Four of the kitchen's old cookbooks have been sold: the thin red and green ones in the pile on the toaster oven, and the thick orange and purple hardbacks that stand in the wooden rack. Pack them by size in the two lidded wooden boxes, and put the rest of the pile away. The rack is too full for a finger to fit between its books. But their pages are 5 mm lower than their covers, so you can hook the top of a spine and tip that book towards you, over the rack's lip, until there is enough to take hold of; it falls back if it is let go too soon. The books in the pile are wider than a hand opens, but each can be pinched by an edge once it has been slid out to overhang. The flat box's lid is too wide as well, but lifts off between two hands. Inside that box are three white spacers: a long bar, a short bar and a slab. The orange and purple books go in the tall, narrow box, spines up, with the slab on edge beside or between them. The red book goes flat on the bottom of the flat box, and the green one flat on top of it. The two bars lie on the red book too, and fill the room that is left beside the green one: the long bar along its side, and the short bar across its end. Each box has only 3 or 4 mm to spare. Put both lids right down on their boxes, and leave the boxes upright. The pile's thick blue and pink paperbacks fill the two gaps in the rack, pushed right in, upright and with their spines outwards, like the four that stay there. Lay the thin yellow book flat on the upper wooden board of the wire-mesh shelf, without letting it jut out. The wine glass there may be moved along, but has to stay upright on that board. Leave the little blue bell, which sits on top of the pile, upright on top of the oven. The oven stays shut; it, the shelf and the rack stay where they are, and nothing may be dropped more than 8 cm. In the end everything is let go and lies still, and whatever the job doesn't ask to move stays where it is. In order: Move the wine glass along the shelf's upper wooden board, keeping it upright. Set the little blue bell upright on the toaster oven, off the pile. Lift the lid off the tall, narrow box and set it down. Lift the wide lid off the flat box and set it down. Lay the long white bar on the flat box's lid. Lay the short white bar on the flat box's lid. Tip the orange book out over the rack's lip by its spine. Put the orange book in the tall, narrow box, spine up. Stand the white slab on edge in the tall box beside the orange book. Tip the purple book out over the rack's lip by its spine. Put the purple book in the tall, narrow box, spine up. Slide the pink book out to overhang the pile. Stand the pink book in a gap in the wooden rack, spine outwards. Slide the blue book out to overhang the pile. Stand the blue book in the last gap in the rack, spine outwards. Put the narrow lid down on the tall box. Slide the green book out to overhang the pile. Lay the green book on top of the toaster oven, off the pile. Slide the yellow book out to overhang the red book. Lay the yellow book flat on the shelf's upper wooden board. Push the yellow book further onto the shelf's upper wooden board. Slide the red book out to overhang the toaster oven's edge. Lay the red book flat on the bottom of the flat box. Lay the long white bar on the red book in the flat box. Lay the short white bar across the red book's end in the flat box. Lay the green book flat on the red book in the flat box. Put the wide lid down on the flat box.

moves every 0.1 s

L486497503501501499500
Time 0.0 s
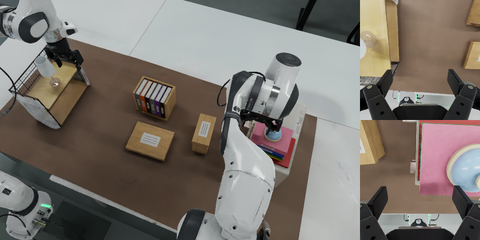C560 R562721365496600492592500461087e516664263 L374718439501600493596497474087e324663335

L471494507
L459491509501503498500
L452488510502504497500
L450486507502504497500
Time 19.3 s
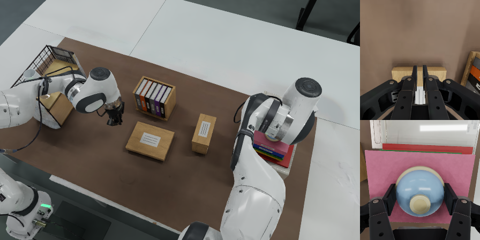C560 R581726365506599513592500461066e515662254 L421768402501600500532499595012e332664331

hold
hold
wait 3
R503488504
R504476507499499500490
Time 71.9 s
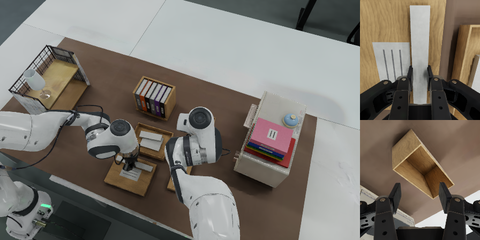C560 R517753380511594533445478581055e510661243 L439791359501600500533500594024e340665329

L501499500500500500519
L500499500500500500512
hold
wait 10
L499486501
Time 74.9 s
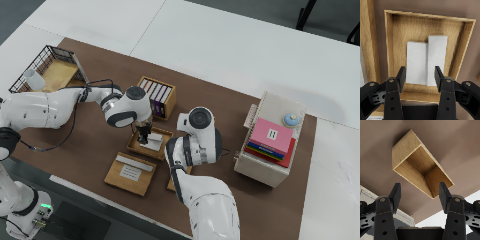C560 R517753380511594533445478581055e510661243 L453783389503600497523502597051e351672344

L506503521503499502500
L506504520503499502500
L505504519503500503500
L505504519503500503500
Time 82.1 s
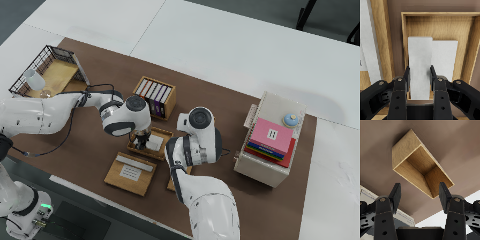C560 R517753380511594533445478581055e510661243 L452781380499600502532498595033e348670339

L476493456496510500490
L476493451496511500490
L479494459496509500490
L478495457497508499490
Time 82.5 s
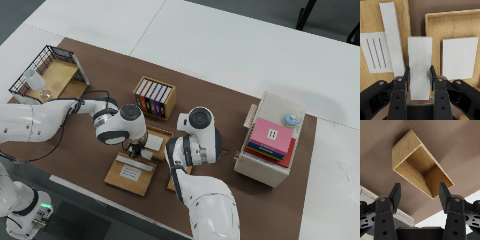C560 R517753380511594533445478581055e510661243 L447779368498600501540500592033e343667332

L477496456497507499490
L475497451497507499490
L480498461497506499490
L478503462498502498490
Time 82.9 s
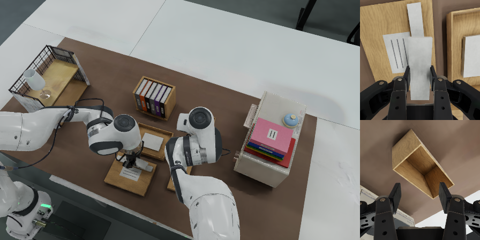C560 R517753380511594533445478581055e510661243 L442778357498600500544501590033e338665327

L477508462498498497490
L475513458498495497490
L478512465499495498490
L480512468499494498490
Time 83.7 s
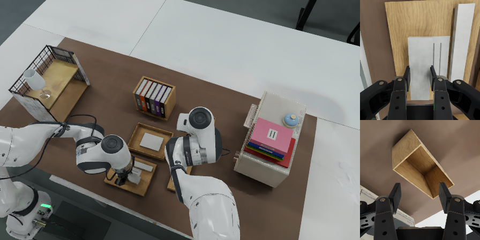C560 R517753380511594533445478581055e510661243 L434786342499600501537499593033e332663320

L490506485498496498490
L492506488498497498490
L494506491498497498490
L494508492498498499490
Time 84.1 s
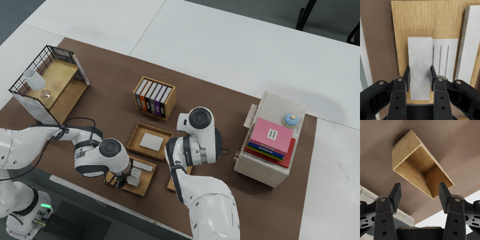C560 R517753380511594533445478581055e510661243 L433788340500600501535499594033e331663319

L495509492
L495510492
L497509492
L498508493
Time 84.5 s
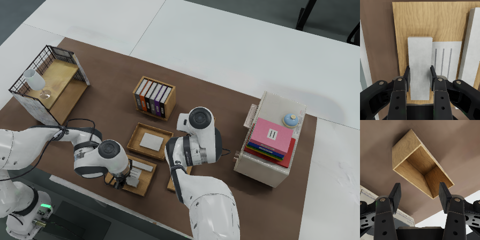C560 R517753380511594533445478581055e510661243 L432789340500600502534499594033e331663319

L498506493
L499505493
L499505493
L499505493
L499504494
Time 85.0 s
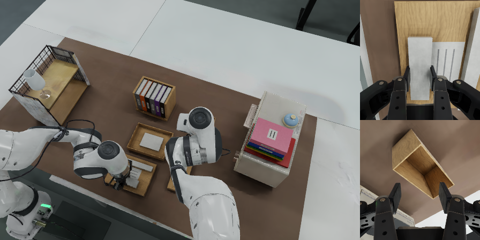C560 R517753380511594533445478581055e510661243 L432790339500600501534499594033e331663319

L500503496
L500502498
hold
hold
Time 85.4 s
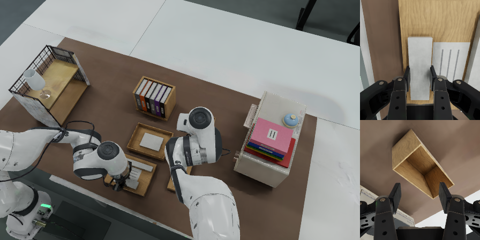C560 R517753380511594533445478581055e510661243 L431791338500600500533500594033e331663319

hold
hold
L501500501500500500519
L501500501500500500519
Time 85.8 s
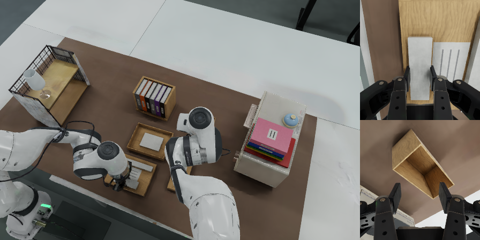C560 R517753380511594533445478581055e510661243 L431791338500600500533500594036e332663319

L501500501500500500519
L500500501500500500513
hold
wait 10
R483509496502491490500 L501484502500501499500
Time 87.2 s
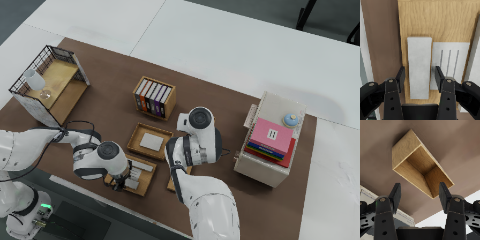C560 R517753380511594533444478580055e510661243 L431791338501600500533500594052e331663319

R466517491505483479500 L501468504500502499500
R450526486507476470500 L503456521501510495492
R440531480508473467500 L502449537502518492492
R443530478508472467500 L501447552503525489483
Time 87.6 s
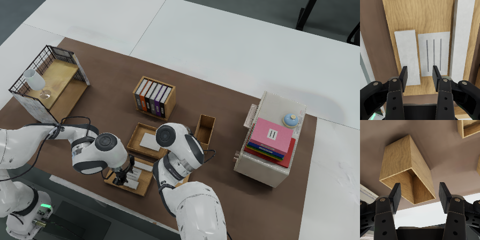C560 R501760379528585544423493563055e507661243 L435782344507600499544498590044e328662318

R450527479508472467500 L500450560503529488490
R455523486509475469500 L501453561503531487482
R455521493510477471500 L504456560503532486490
R456520503511481474500 L507457559503532486482
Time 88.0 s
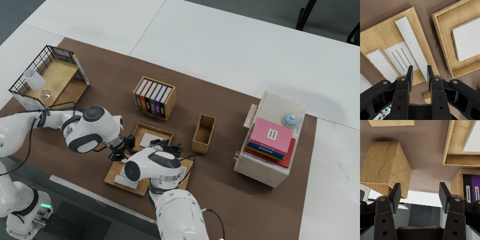C560 R484767374538569562409515540055e502661244 L436770363520598497569488571026e323662318

R456519512512484477500 L508458559503532486490
R456516524513488483500 L510460559504532486484
R453513534515491487500 L511463559505532486492
R451510545516494492500 L512469560507532487488
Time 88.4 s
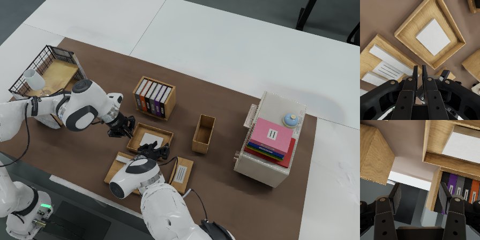C560 R471771377540552575408527530055e498663255 L438758382534594494585472544009e322662322

R449509551517497496500 L514475561509531488494
R448507559518499502500 L516481564512531489492
R448506565519501505500 L517486565514530490500
R449505569520503508500 L517491568518529489500
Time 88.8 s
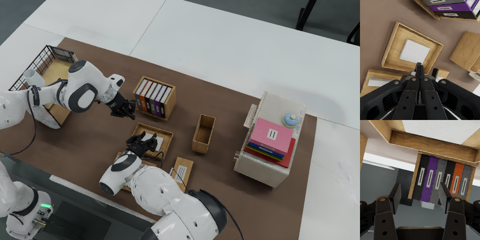C560 R456772392538538584408521532055e494668273 L441752402544589494589456511001e327663328

R449504571520503510500 L518494570521528489500
R455504564518503509500 L518498572524527487500
R461503557516503508500 L518500573525526487500
R472501545513503506500 L516500565523523488498
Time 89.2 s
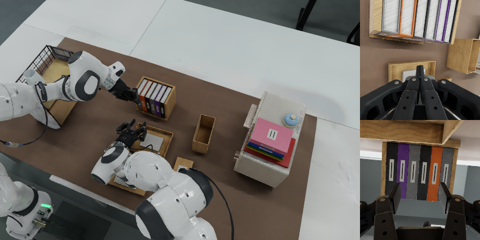C560 R445774407537528589407509536055e489678289 L444752420554584500582447479001e333664335

R478498536511503505500 L515500557520520490498
R485496526508502504500 L514498544516515493498
R490494519507501503500 L513495534513512494498
R495493513505501501500 L511494523509508496498
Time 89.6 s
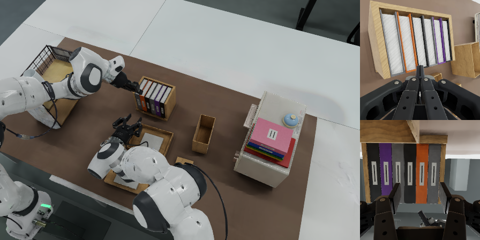C560 R439775415537524590408502538055e486684296 L447754436562578505571446455001e339668342

R499493509505501500500 L509493516506506497498
R500493506504501500500 L507493509504503498498
R500493505504500500500 L506493505502502498498
R500494505504500500500 L505494503
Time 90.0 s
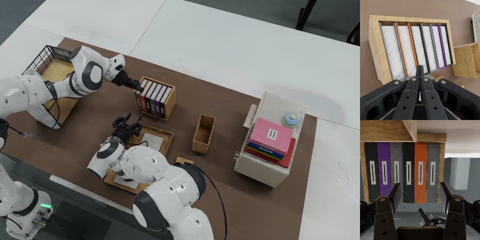C560 R438775416538523590408501538055e485685296 L448754438564577505569447450001e340668344

R500494505504500500500 L504494502
R500495504 L504495502
R500498503 L504495502
R499499502 L504495502
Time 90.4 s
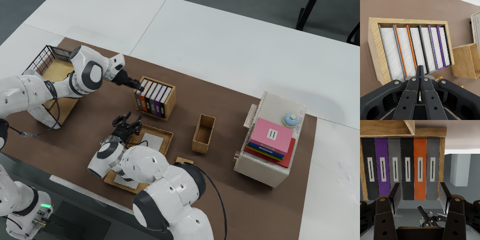C560 R439773417538520590408500538055e485685296 L448753439564576506568447450001e340668344

L503497501
L502499500
hold
hold
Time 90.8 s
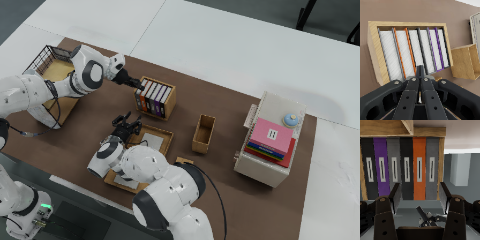C560 R438774417538520590408500538055e485686297 L449752439565576506568446450001e340669344

hold
hold
hold
L500506499
L500513499
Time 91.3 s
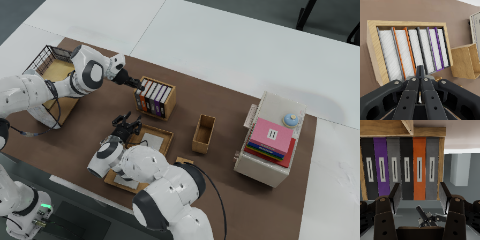C560 R438774417538520590408500538055e485686297 L449753439565576505567446449001e340669344

L500519499
L499524499
L499519500
L498512500
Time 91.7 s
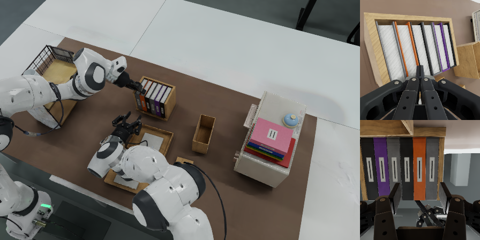C560 R438774417538520590408500538055e485686297 L449758439565576503567445449001e342670346

L496506497
L495501493
L493501489
L491501484
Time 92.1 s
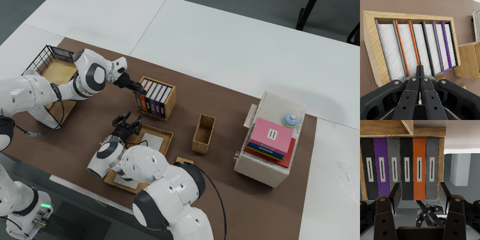C560 R438774417538520590408500538055e485686297 L450759438565576503567445449001e342670346

L488502479
L485503474
L483504470
L482505468
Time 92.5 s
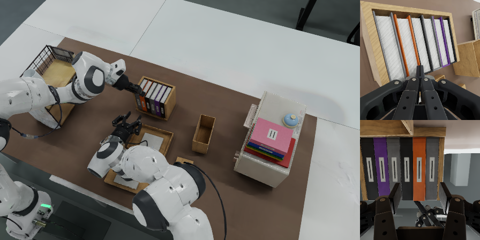C560 R438774417538520590408500538055e485686297 L449759435565576504567445450001e341669344

L482507468
L483508469
L484509472
L486508478
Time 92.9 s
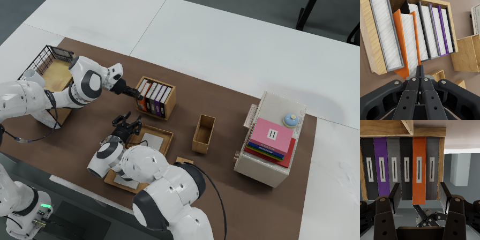C560 R438774417538520590408500538055e485686297 L447759430566575504566445450001e338667341

L487509480
L487509482
L487510481
L487510481
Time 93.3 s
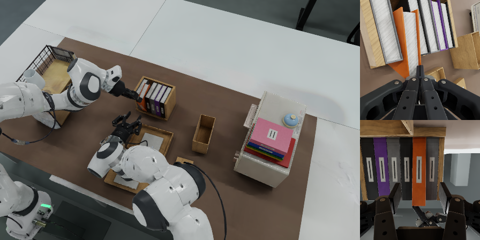C560 R438774417538520590408500538055e485686297 L446760428566575504566445450001e337666339

L487510482
L488509484
L489509487
L490508489
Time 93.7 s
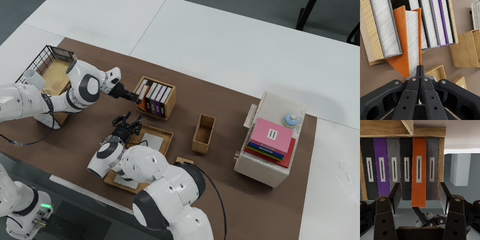C560 R438774417538520590408500538055e485686297 L445760426566575504566445450001e336666338

L491508490
L491507491
L491507491
L492506493
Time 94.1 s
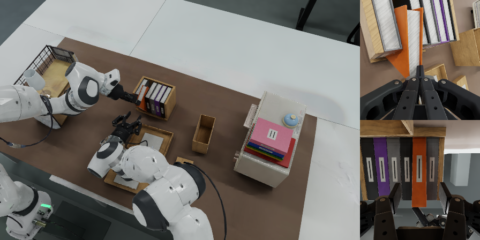C560 R438774417538520590408500538055e485686297 L444761424565576505567446449001e335665337

L494505496
L497504500
L499503503
L500502505
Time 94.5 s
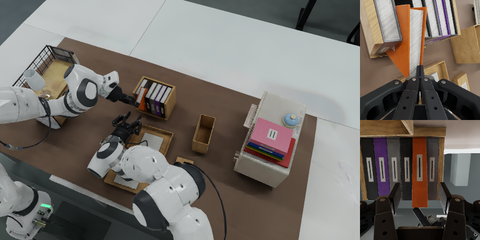C560 R438774417538520590408500539055e485686297 L442762422565576505567446449001e334665336

L500502505
L500502505
L500502505
L500502505
L500502505
L500502505
L500502505
R505503509 L500502505
R508506517501500499500 L500502505
R508506518 L500502505
R506508522 L500502505
R503510523 L500502505
